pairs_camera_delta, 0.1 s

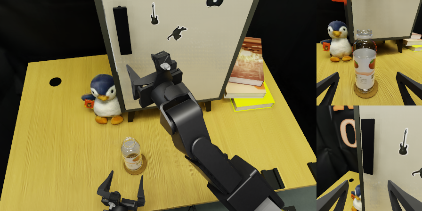R -38 -96 563, -51 -71 48, 86 -42 28, 63. L -101 228 771, 17 -82 55, 99 13 -11, 94. Camera 906, 0 -56 -83

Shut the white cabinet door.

R: position x=+0 y=+1 z=+0 rotation rx=-0.3 ry=+0.0 rz=-0.3 grip=+1 | L: position x=-4 y=+1 z=-2 rotation rx=+0.3 ry=-1.2 rz=+0.4 grip=+1
